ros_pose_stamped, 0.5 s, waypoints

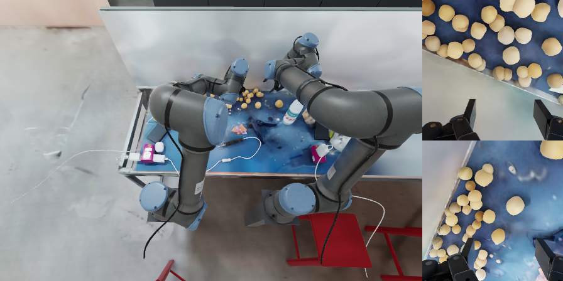R 623 -256 185, 11 29 -95, -84 -48 -24, 67. L 670 -20 146, 51 15 -85, -42 90 -9, 66. Camera -142 42 952, 47 2 -88, 2 -100 -1
right_pose: {position: {x: 0.6234, y: -0.2564, z: 0.1846}, orientation: {x: -0.859, y: 0.487, z: 0.026, w: 0.157}}
right_gripper: {position: 0.0666}
left_pose: {position: {x: 0.6703, y: -0.0203, z: 0.1464}, orientation: {x: -0.220, y: 0.936, z: 0.014, w: 0.275}}
left_gripper: {position: 0.0655}

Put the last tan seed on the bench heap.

finished: true
